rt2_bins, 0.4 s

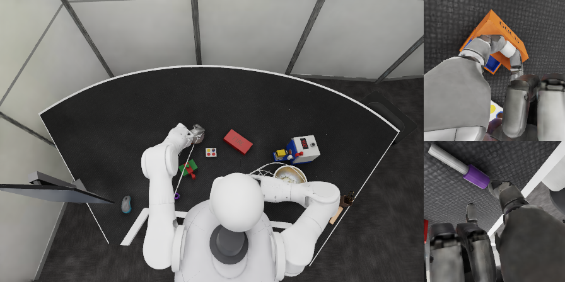R 251 16 59, -4 9 -99, -42 -90 -6, 35, tips -53 -75 197, -50 -118 197, -28 -79 95, -8 -80 88, 11 -86 81. L 605 197 77, 67 26 -69, 26 -96 -11, 14, tips -45 88 187, -46 111 189, -26 85 90, -5 87 85, 13 92 75. Camera 33 53 1293, 40 2 -92, 6 -100 0

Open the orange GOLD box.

0 128 128 128 128 128 128 159 128 128 128 128 128 128 128 128 128 128 128 128 128 128 128 145 131 127 128 128 128 250 128 128 128 128 128 128 128 128 128 128 128 128 128 128 128
